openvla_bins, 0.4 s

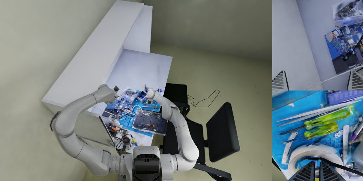R 194 55 1660, 20 6 98, -91 -35 21, 9. L -237 53 1238, -24 5 97, 69 72 13, 119. Camera 1435, -3 -57 -82

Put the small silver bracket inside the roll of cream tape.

103 134 78 120 132 140 31 128 128 128 128 128 128 254
